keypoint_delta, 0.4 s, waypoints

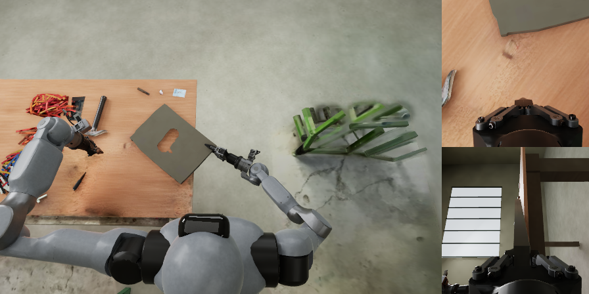R -91 1179 469, -87 1 49, 1 100 0, 22. L -563 1080 400, 11 99 8, 60 0 -80, 0. Camera 1190, -2 93 37, 100 2 0

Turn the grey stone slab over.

R499501500500464500499532499 L510501503500500500500500500
